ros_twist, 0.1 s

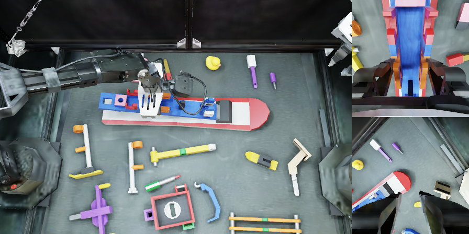R 202 -325 287, 20 11 -97, -60 -77 -21, 22. L 203 95 65, 0 -10 -100, 100 -3 1, 51. Camera -127 -7 849, 35 5 -94, 3 -100 -4

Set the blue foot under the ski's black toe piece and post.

right_twist: {linear: {x: 0.000, y: 0.000, z: 0.000}, angular: {x: 0.00, y: 0.00, z: 0.00}}
right_gripper: {position: 0.022}
left_twist: {linear: {x: 0.001, y: -0.032, z: 0.002}, angular: {x: 0.00, y: 0.00, z: 0.00}}
left_gripper: {position: 0.010}
